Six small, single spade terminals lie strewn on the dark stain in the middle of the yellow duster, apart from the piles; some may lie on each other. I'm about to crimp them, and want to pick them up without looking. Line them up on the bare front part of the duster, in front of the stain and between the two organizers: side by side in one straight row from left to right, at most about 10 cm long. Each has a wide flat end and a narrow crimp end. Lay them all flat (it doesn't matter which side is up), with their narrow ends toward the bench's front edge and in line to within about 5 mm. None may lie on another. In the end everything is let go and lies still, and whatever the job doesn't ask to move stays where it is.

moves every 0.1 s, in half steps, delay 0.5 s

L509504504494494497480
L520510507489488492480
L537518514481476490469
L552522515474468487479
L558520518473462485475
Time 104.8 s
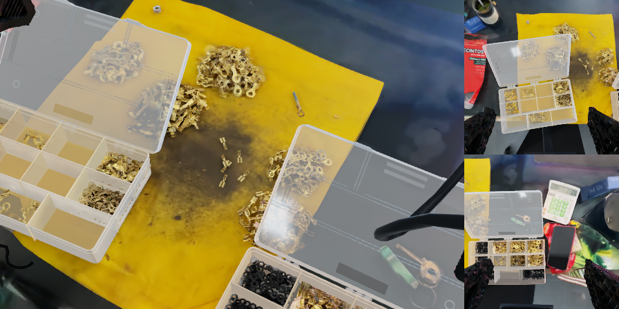C558 R557611292524588540586500448094 L440609363527587542585499447094

L555520518472456486486
L553522514473452488493
L554524511472452490500
L556530506471450493500
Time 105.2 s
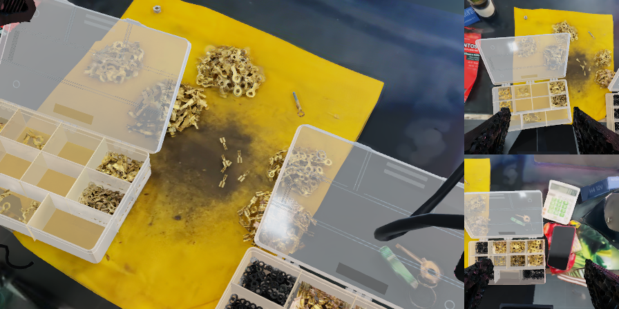C558 R557611292524588540586500448094 L445613365527589536588492453054

L556532506472448495500
L557538500471448498500
L556540499472446499500
L558542498473446501500
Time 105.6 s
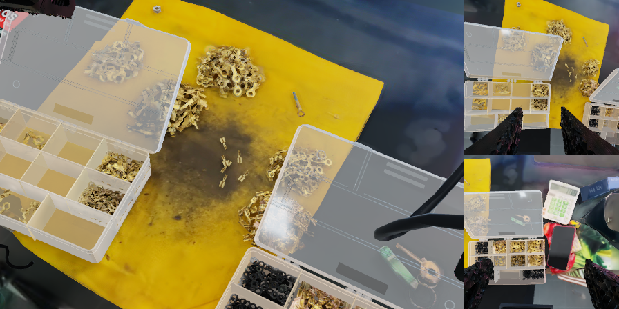C558 R557611292524588540586500448094 L455618368527592527594480472040

L557544496474446503500
L558548493478446505500
L559552491479444507500
L538534495485458506500
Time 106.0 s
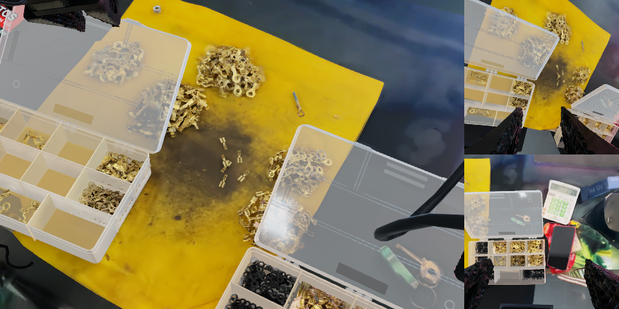C558 R557611292524588540586500448094 L466624368525595518597475496040

L539536497488458507500
L544540497490456508500
L539534497492464507500
L545546491491464509500
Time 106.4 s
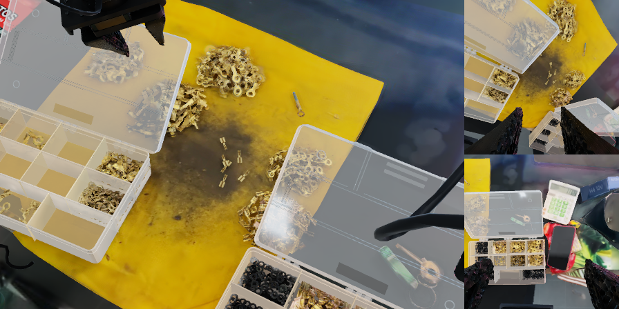C558 R557611292524588540586500448094 L476633366520598510595479522040

L545550491491460509500
L540544494494464510500
L543552488494464510500
L543556488495462512500
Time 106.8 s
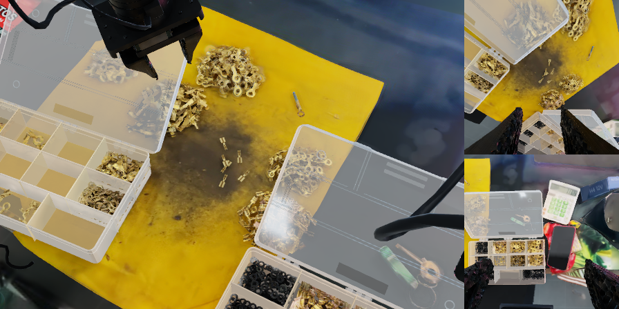C558 R557611292524588540586500448094 L483640364515599505590484539040

L539554488495462512500
L537566484494464515500
L536570483496464514500
L533570484498466513500
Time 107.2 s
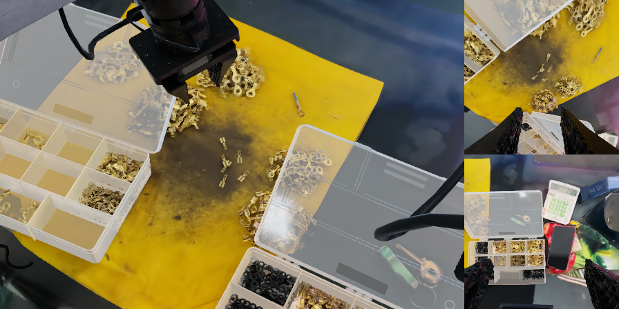C558 R557611292524588540586500448094 L491648362511599502583489555040

L524568485498470513500
L513566486499476514500
L500562488499480514500
L497558490499484514500
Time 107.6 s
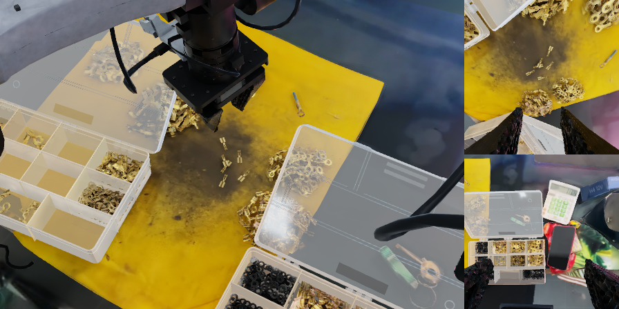C558 R557611292524588540586500448094 L497657359507600499575495566040

L492544490499488514500
L492542493499492514500
L486540492499494514500
L484542491499496514500
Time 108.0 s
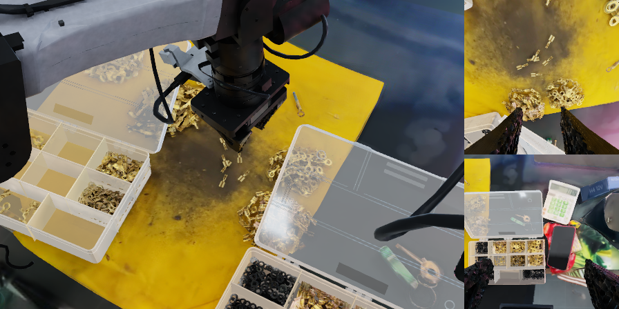C558 R557611292524588540586500448094 L503664357507600499566496575040

L483544489499496514500
L485542490499498514500
L485542490498498513500
L486536492498498513500
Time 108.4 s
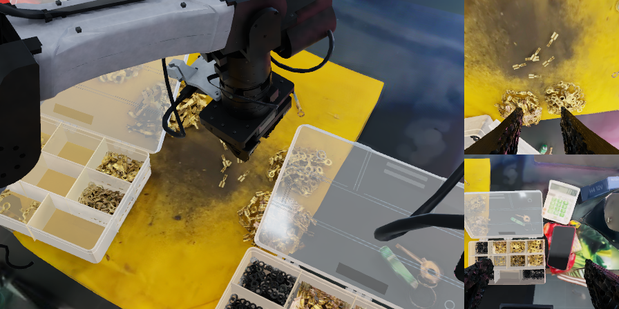C558 R557611292524588540586500448094 L504668357506600500563496578040

L484532491497498515500
L484526491499498514500
L484524491498500513500
L484520491498500513500
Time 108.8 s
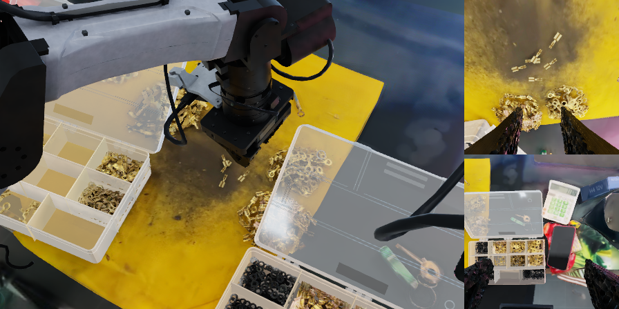C558 R557611292524588540586500448094 L504671356506600500562496578040

L482520492498500513500
L482520492498500513500
L484514491497500511500
L484508493498500508500
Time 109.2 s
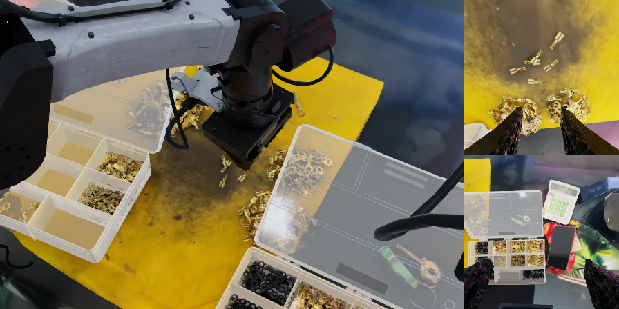C558 R557611292524588540586500448094 L504672356506600500562497579040

L487502493497500506500
L490500494
L493500495
hold
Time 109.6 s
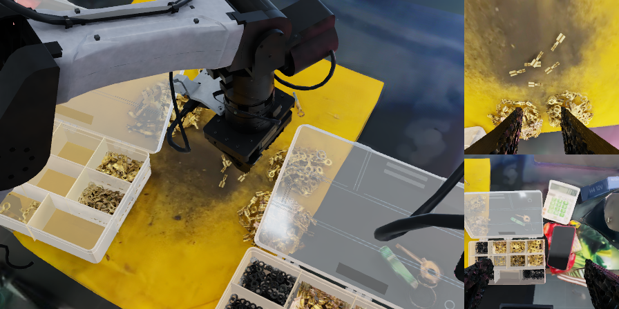C558 R557611292524588540586500448094 L504674356503600500562498578040

hold
hold
hold
L501512506500502500492
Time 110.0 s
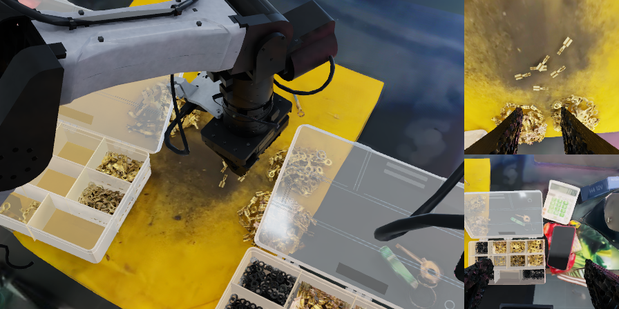C558 R557611292524588540586500448094 L502675355500600499562501578040

L500522512500504500492
L500522512502504499495
L500524512501506497500
L508522514503508494500
L513520516505508493500
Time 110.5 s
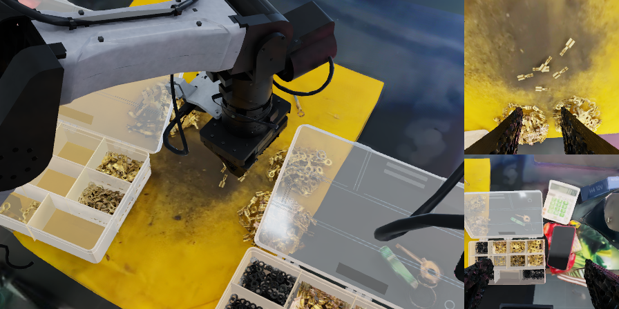C558 R557611292524588540586500448094 L502675355500600499562501578037

L516518516505506493500
L514518517505506493500
L514518517505504493500
L513518516505504493500
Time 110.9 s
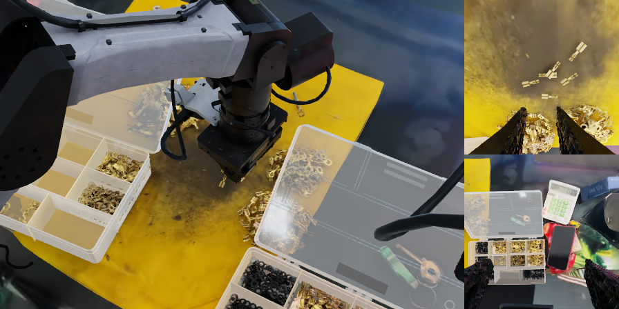C558 R557611292524588540586500448094 L500679354497600497563505577032

L513516516505504493500
L513512516505504493500
L513508516505504493500
L513504516505502493500
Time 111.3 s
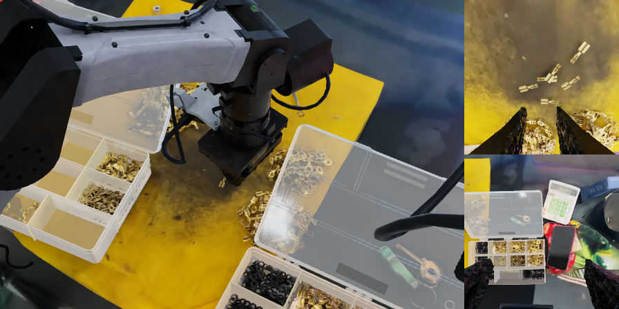C558 R557611292524588540586500448094 L501681354497600497564505577032

L511504517505502493500
L511504517505502493500
L510504515505502493500
L509502513504502495500
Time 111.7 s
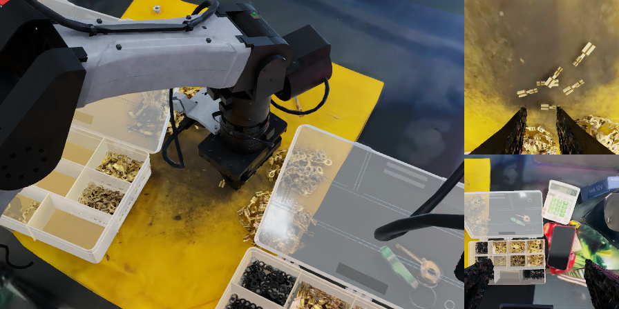C558 R557611292524588540586500448094 L501683354497600497564504576032

L507498512
L503498510
L502498508
L503496505
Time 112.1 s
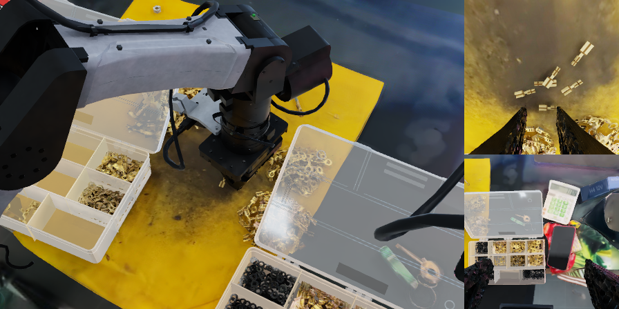C558 R557611292524588540586500448094 L501684355498600498565503576032

L501496506
L502496504
L502496504
L504496503
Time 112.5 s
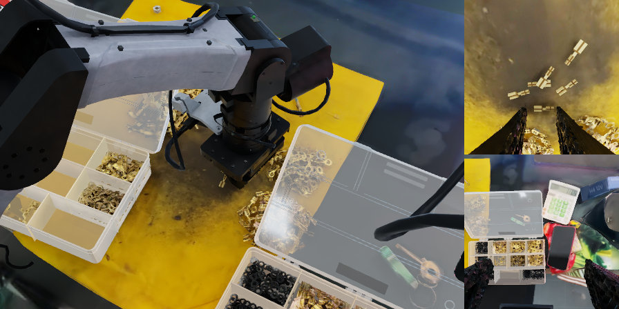C558 R557611292524588540586500448094 L502684355499600499566502575032

L503496501
L503496501
hold
hold
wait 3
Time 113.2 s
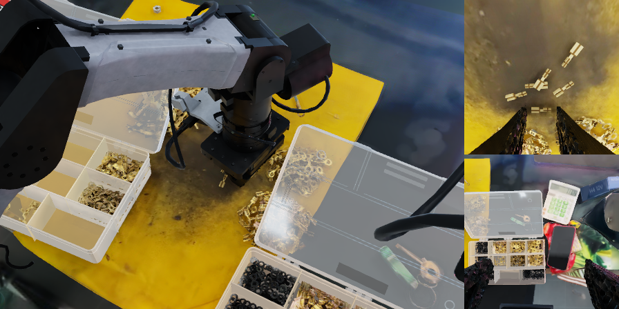C558 R557611292524588540586500448094 L502684356499600499565501576032

L496510497498500501500
L495520496496500505500
L493524495496500505500
L493526495496500505500
L493518495
L494518494
L494518494496500505483
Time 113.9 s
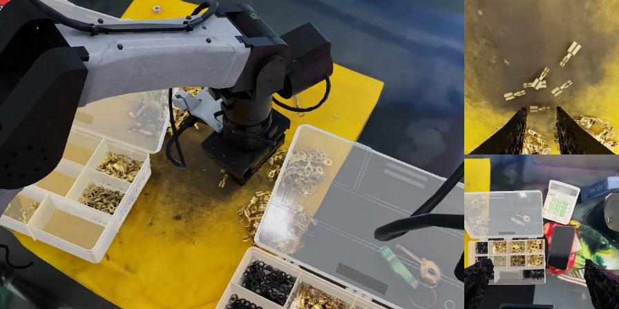C558 R557611292524588540586500448094 L502684356499600499565501576032

L493518495496500505483
L493518495496500505491
L492518493496500505500
L492516493496500505500
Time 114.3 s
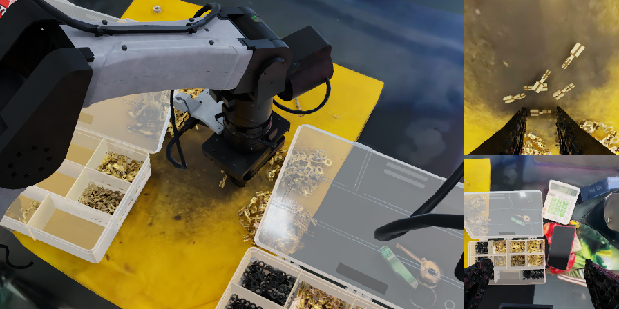C558 R557611292524588540586500448094 L502685356499600499565502576032

L492516493496500505500
L495494496499500498506
L502470499503500494500
L499456498503500496500
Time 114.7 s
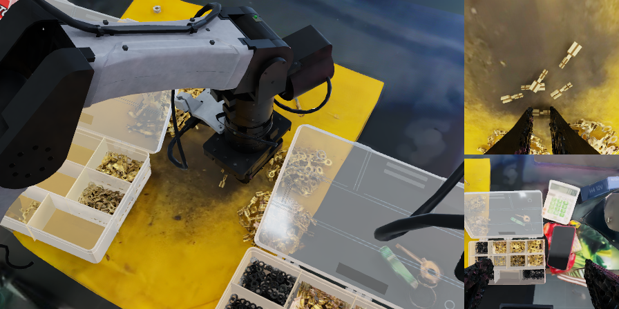C558 R557611292524588540586500448094 L503685356499600499565502576019

L498444496501500497500
L498444496
L499446498
L503452501502500495500
L505454502503500494500
L508454502503500494500
L509456504504500491500
L508460502504500491500
L505466502503500494500
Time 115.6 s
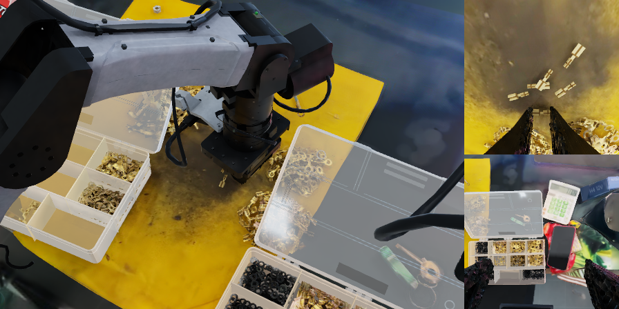C558 R557611292524588540586500448094 L501684356497600497565504576019

L505468502503500494500
L505474502503500494500
L505484502
L503496501
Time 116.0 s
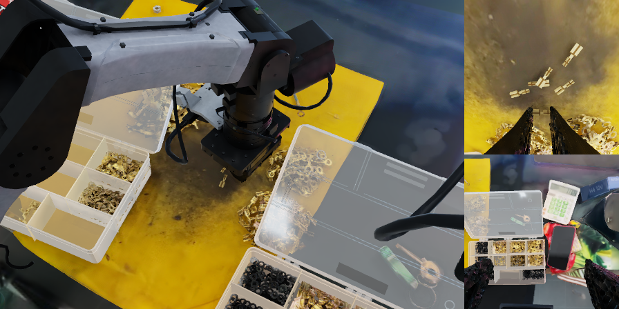C558 R557611292524588540586500448094 L502682356497600497565504576019

L502504499
L502506499
L502506499
L502506499
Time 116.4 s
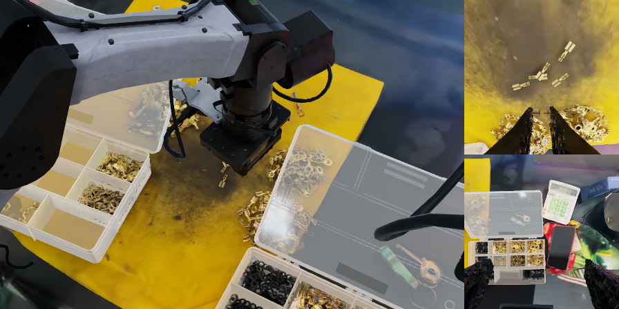C558 R557611292524588540586500448094 L502678356500600499565501576019

L502506499
L502506499
L502506499
L502506499
L502506499
L485482481
L466458464
L452448442498512501500
L452440433501522497500
L450450422500530500500
L465474437496528502500
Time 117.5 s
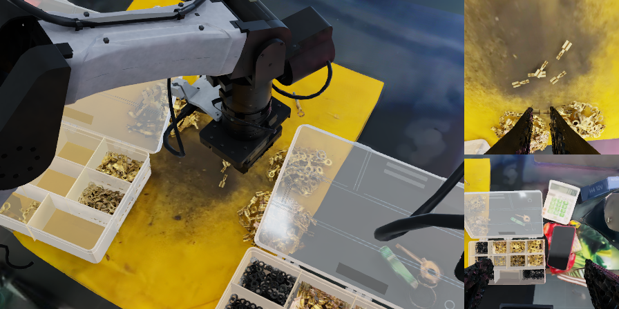C558 R557611292524588540586500448094 L502678356500600499565501576019

L476492431497530504500
L476502422497534504500
L472506411497538504500
L489496410502542499500
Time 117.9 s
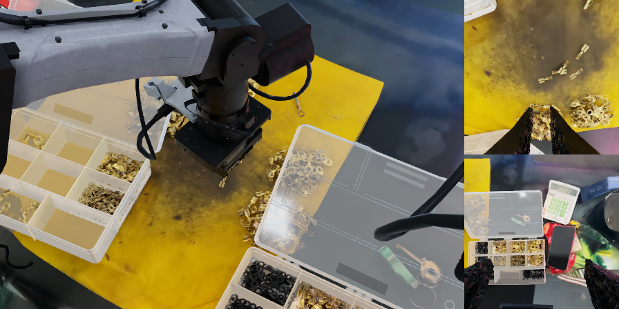C558 R557611292524588540586500448094 L493669349501600500570499572019

L503494414502544495500
L507498425502538495500
L507524437501542497500
L506542453501544497500
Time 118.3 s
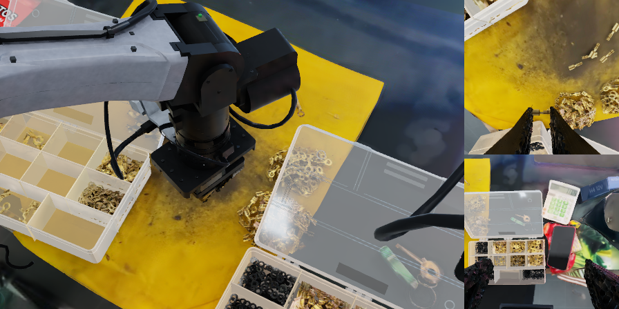C558 R557611292524588540586500448094 L488669337498600498580503560020

L506540469501536497500
L509524484501568497500
L514510492502600495500
L511506494500632496500
